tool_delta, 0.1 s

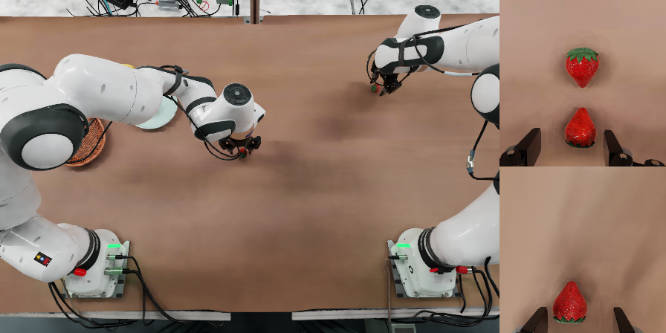R 490 986 690, 1 100 -2, 42 -2 -91, 60. L -42 984 423, -1 100 0, 100 1 1, 60. Camera 1024, -1 94 35, 100 1 0

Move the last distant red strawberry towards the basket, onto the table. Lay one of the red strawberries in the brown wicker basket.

R503491516502501500499 L501508518499500501501
